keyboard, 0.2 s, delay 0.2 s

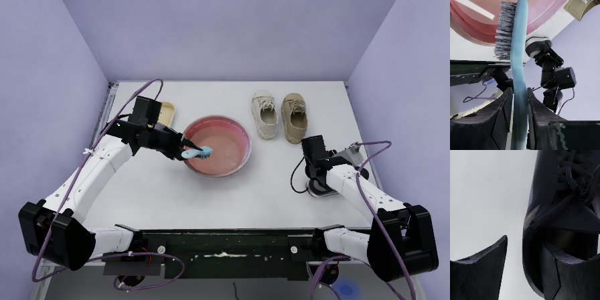R 363 784 372, 64 66 40, 39 17 -90, 34. L -86 636 365, 63 73 25, 39 -58 71, 16. Camera 849, 0 86 50, 100 0 0

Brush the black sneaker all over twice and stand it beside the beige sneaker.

R> f1 s1 L> x16
